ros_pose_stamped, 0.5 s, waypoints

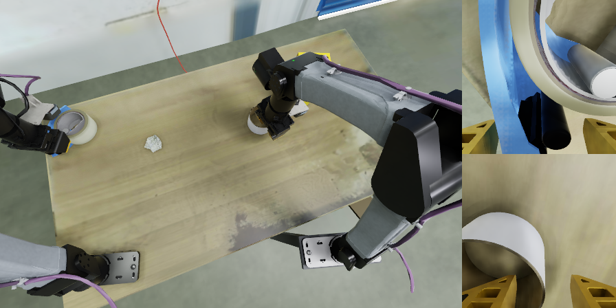R 348 -156 44, 1 1 -100, -89 -45 -2, 37. L 324 457 42, 1 0 -100, -15 -99 0, 59. Camera 88 -6 610, 31 -5 -95, -7 -100 3
right_pose: {position: {x: 0.3481, y: -0.1556, z: 0.0444}, orientation: {x: -0.851, y: 0.525, z: -0.003, w: 0.007}}
right_gripper: {position: 0.0372}
left_pose: {position: {x: 0.3237, y: 0.4570, z: 0.0423}, orientation: {x: -0.997, y: 0.078, z: -0.004, w: 0.001}}
left_gripper: {position: 0.0585}

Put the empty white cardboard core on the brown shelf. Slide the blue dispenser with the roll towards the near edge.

right_pose: {position: {x: 0.3482, y: -0.1555, z: 0.0373}, orientation: {x: -0.851, y: 0.525, z: 0.002, w: 0.001}}
right_gripper: {position: 0.0370}
left_pose: {position: {x: 0.3288, y: 0.4598, z: 0.0384}, orientation: {x: -0.997, y: 0.078, z: -0.004, w: -0.001}}
left_gripper: {position: 0.0580}
